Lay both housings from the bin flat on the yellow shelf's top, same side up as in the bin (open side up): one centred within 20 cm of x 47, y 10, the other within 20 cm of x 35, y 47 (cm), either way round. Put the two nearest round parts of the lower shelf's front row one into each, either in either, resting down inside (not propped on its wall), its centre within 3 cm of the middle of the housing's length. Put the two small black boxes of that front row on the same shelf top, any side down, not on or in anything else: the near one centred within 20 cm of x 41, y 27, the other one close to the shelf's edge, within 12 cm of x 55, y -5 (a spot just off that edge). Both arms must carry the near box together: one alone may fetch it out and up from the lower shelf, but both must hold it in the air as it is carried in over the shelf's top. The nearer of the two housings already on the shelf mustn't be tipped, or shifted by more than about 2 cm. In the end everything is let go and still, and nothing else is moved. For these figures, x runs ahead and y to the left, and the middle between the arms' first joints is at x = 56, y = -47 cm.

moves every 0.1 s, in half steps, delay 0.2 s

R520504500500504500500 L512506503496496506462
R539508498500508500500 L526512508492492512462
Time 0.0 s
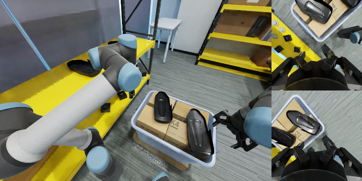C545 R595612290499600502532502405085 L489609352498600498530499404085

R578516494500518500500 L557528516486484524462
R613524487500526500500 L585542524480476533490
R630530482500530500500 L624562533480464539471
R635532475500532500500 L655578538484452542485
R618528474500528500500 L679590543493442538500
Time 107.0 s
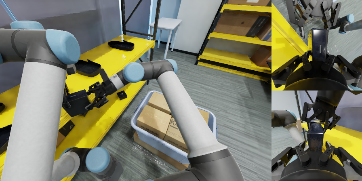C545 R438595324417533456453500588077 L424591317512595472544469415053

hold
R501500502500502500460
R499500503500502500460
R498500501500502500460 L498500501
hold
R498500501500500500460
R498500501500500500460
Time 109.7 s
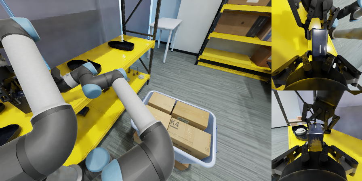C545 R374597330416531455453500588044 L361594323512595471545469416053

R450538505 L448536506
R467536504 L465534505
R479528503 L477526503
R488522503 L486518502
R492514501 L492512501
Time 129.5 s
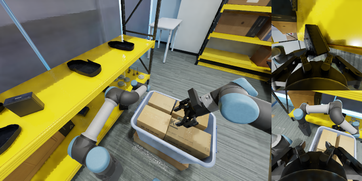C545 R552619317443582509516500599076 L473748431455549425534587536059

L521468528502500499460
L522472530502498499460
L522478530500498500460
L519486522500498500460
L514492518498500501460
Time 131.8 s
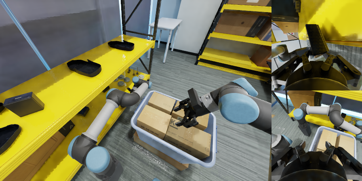C545 R552619317443582509516500599076 L478740436456548424534587536054

L520340465480494504490
L525322454475508513490
L532312444472520521490
L535308432471530528490
L537308425470538535490
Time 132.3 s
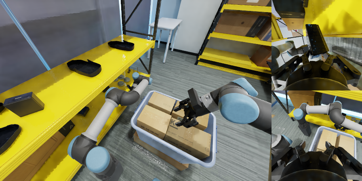C545 R552619317443582509516500599076 L480722431459540418531591529054

L531310416472538536490
L525312408475536537490
L517316401480528535490
L508320396485522531490
L499324389492514526490
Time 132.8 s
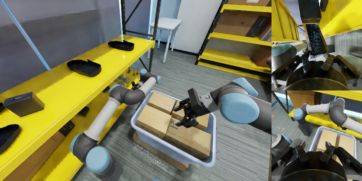C545 R552619317443582509516500599076 L485695420440519422518598510054

L493326385496508521490
L484330380500504515490
L478334376503502512490
L472338372506500508490
L468342370508500508490
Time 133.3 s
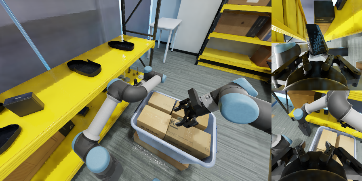C545 R552619317443582509516500599076 L485667401432506427505600504054

L460346367510498507490
L456350366511498504490
L449352365511498504490
L443354366512500503490
L434358367511500504490
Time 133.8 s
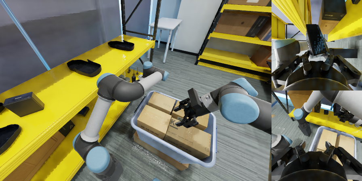C545 R552619317443582509516500599076 L480646384432506427501600508054

L426362369511500504490
L413366372510500502490
L403372375508500503490
L389378379504498500490
L378384383
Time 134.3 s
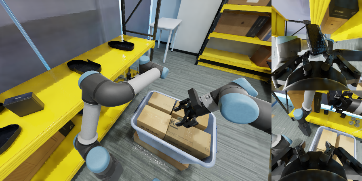C545 R552619317443582509516500599076 L469623363432509427499599513054

L367394388502496495490
L359400390500494491490
L351410391500492485490
L347418393498492481490
L342428391499492474490
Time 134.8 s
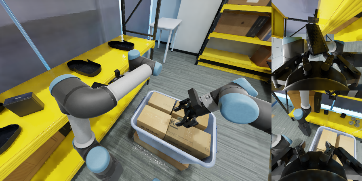C545 R552619317443582509516500599076 L453609348433511426501599514054

L339436390502494471490
L339448388505500467490
L338458386507506466490
L348480390510514467490
L359498394510520469490
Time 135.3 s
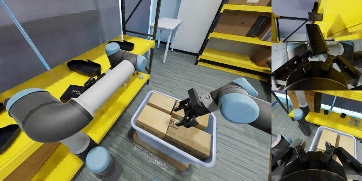C545 R552619317443582509516500599076 L429598332437520425513598515053

L389524413508522474490
L415546433507520482490
L446554456503514488490
L468554473501510493490
L482540484500504496490
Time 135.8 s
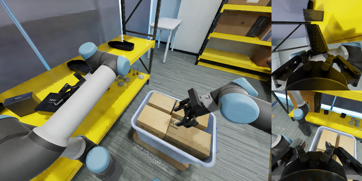C545 R552619317443582509516500599076 L410599318434532432529594517053

L491526491
L495514493
L496506495
L497502497
L497500497
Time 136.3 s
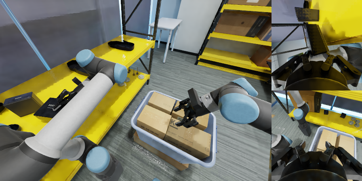C545 R552619317443582509516500599076 L408604316433534434531594516053

hold
hold
hold
hold
hold
